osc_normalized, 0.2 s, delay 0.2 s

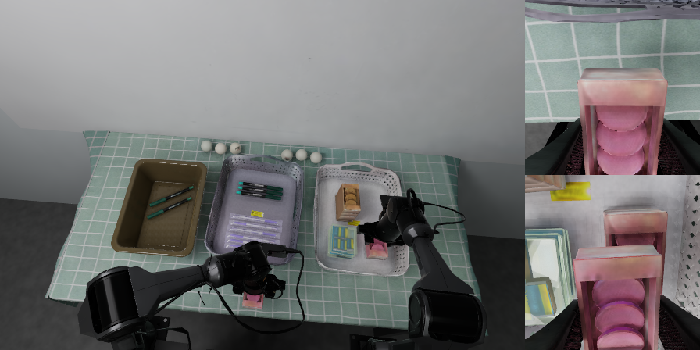R 283 -311 95, -2 -2 -100, -3 -100 2, 51. L 129 19 96, -3 2 -100, -3 -100 -2, 50. Camera -30 0 980, 49 2 -87, 8 -100 2

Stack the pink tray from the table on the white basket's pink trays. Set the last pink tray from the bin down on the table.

[0.008, -0.009, -0.041, 0.000, 0.000, 0.000, 0.23, 0.000, 0.005, -0.114, 0.000, 0.000, 0.000, 0.24]
